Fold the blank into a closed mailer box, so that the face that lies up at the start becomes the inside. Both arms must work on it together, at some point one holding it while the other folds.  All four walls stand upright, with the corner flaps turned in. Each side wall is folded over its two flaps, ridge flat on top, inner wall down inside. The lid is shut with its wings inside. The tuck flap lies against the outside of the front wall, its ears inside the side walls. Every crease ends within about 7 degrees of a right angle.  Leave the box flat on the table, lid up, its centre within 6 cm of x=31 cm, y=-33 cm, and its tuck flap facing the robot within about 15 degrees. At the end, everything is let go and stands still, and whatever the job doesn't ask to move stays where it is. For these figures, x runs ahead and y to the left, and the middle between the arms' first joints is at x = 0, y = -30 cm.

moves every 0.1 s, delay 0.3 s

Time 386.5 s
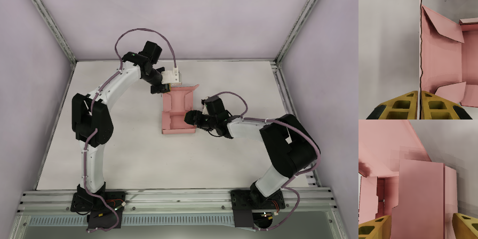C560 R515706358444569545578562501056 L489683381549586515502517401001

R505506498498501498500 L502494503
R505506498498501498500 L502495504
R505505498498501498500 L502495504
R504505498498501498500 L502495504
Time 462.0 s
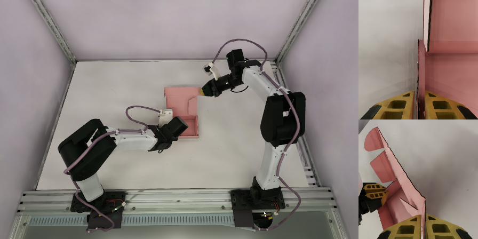C560 R525682380424564510551549570000 L490710352502572569600499499007

R501496505506524484500 L501499502
R501496504506524484500 L501499502
R501496503506524484500 L502499501
R501496503507524484500 L502499501
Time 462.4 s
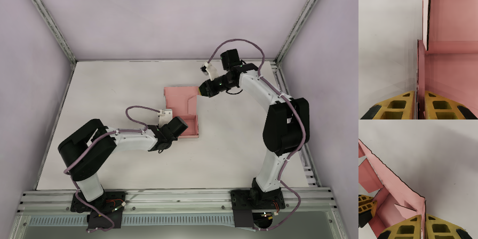C560 R524681380440575526573538557000 L490710352502572569600499499007

R502496502507524485500 L501499502
R502495501506524485500 L501499502
R502495500506524485500
R502493499506524485500 L502499501
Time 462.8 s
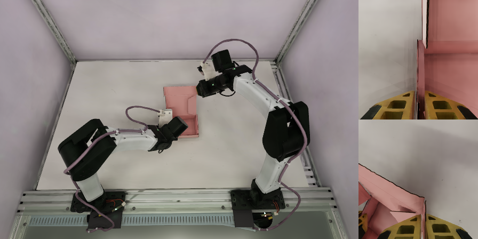C560 R524681381457582537587526541000 L490710352502572569600498499007

R501492499506524485500
R501492499505524486500
R501496499504524486500
R501499501504522488500
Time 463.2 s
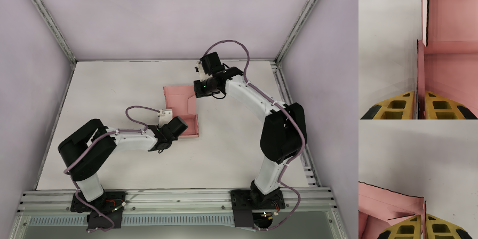C560 R524681380477586546596513523000 L490710352502572570600498499007

R501499501504519489500
R501498500504514492500
R501497499504509495500
R500497499504506497500
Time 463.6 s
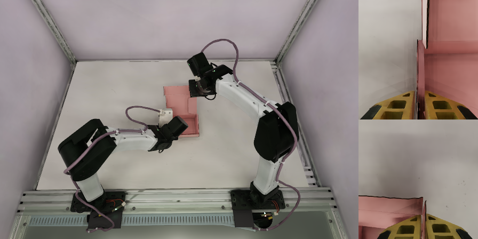C560 R524680380494587549600502507000 L490710353502571570600497499007

R499496500504504498500
R498496501504503498500
R497496501505503498500
R497496501504502498500
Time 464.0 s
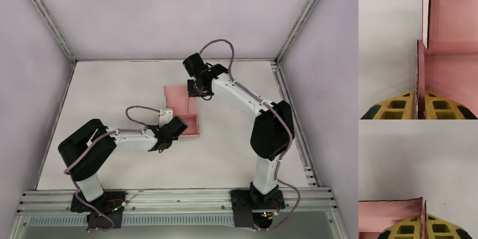C560 R524680379500587549600500500000 L490710353502571570600498499007

R498497501503502498500
R499498501
hold
hold
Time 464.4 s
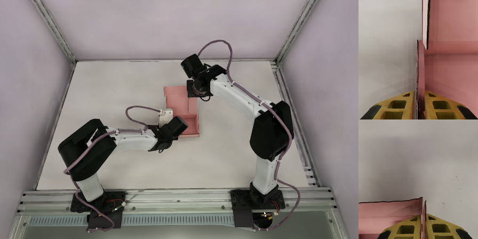C560 R524680379503586551600497498000 L490710353502571570600498499007

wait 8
R500499501501501500500
R500499501501503499500
R501499501501505498500
R502499501501506497500
R502499500500504498500
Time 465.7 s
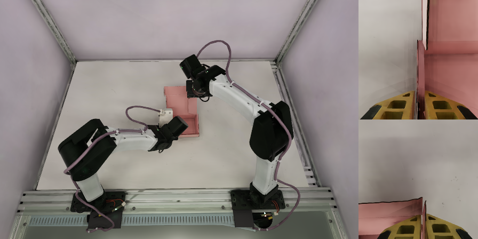C560 R524679379505585552600496497000 L490710353502571570600498499007

R503499499500503498500
R503499499
R503499499
R502500499 L499502499
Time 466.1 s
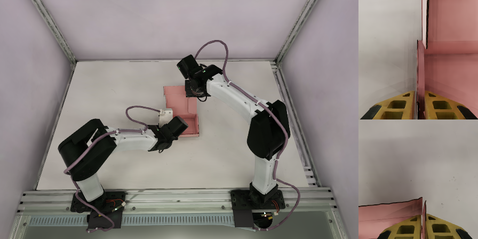C560 R524679380508585552600494493000 L490710353502571571600498499007

R502500500 L499502499
R502500500 L500502499
L500502498
L500502498
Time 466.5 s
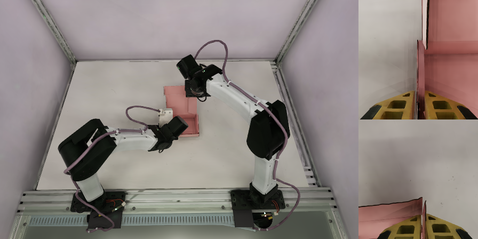C560 R524679379509585552600494493000 L490710353502571571600498499007

L499501499
hold
hold
L500501498
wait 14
R501499501500500500522
R501499501500500500522
R500499501500500500516
R500500500
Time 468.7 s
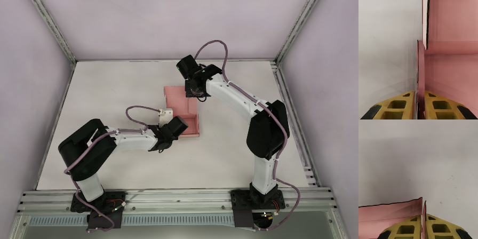C560 R524679379510585552599493492006 L490710353502571570600498499006

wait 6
R499494496
R499488493
R498482490
R497478487
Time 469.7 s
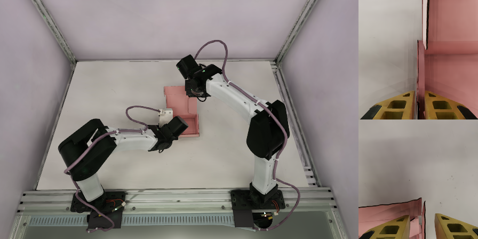C560 R524679379510585551599493492022 L490710353502571570600498499006

R497476485
R498473484
R508473476502501504500
R518474467503501506500
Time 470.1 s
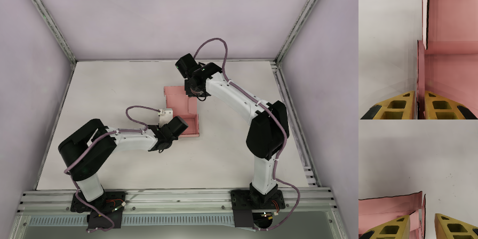C560 R523677377511586550599492493022 L490710353502571570600498499006

R523477462503501507500
R518488461503500512500
R510501462502499518500
R503511465501499520500
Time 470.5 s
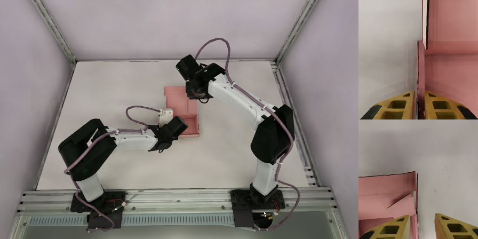C560 R526673371511586550599492493022 L490710353502571570600498499006

R496513468502498524478
R492511471504498526478
R492510473504498526493
R490509473504498527500
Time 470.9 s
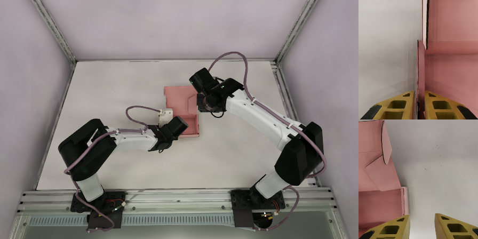C560 R533675357504588548600499494015 L490710353502571570600498499006

R488511473504498528500
R488511474504498527500
R478514479504498528500
R468515484504498529500
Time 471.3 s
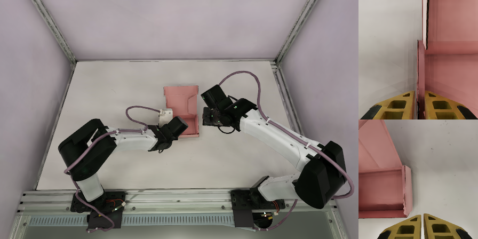C560 R535684344487587548598517495000 L490710353502571570600498499006

R465515488504498527500
R459514490504497528500
R455510494505497528500
R455507496505497528500
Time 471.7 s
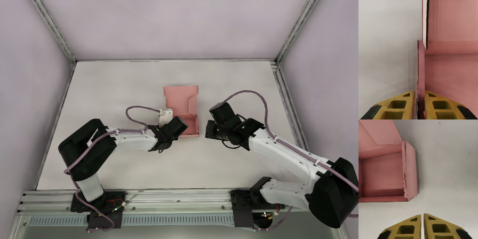C560 R534692337475585547595531494000 L490710353502571570600498499006

R463501499504497523500
R468501502504497519500
R471500504504497516500
R474503502503497514500
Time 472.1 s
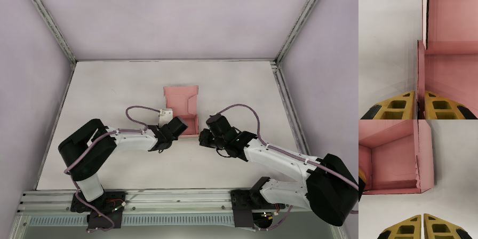C560 R525701334462579547589546495000 L490710353502571570600498499006

R477503500502497512500
R480501499502497511500
R481500499502497511500
R483500498502497510500
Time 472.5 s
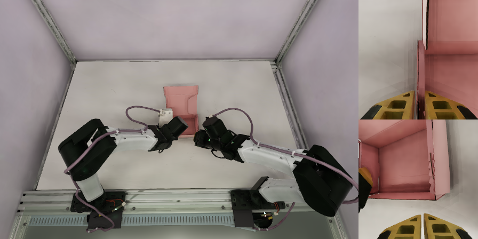C560 R520705335456575549585552496000 L490710353502571570600498499006

R484501497502497510500
R484501496502496509500
R486500496501497509500
R488497496501497508500
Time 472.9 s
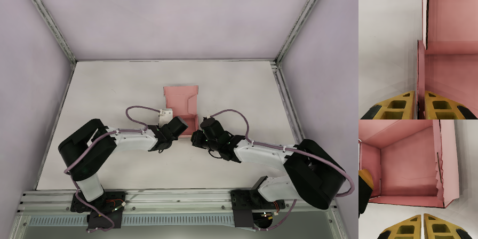C560 R517707336454574549583555496000 L490710353502571570600498499006

R490495496501497508500
R490495495501497508500
R491496494501496507500
R491496494501496507500
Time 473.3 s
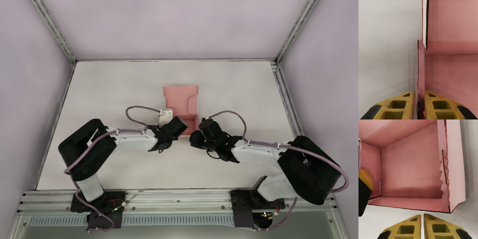C560 R516708337453573550583556496000 L490710353502571570600498499006

R492496495501497506500
R493494498501498505500
R495494500501499504500
R498495501
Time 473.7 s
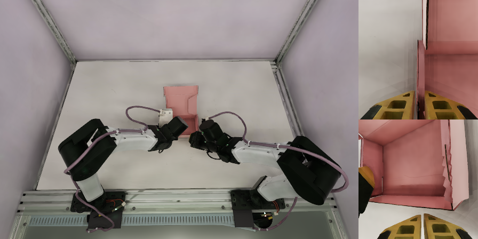C560 R515708336450572548581559498000 L490710353502571570600498499006

R500497500
hold
R502499501
R501498501
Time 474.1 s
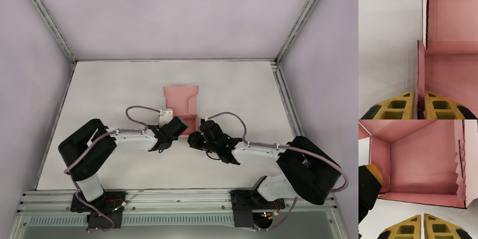C560 R513707335447570548579561499000 L490710353502571570600498499006

R501498501
R501498501
hold
hold
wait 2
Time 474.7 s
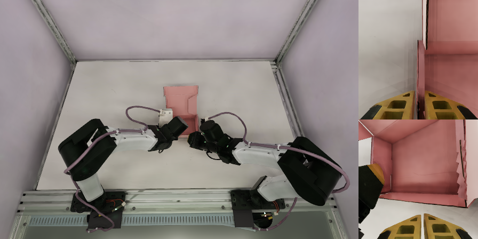C560 R513707335446569548579562499000 L490710352502571570600498499006

R498501501
R495502502
R493502503
R491502503
R489502505
R487501507
R485499509
R485496510
R487496512
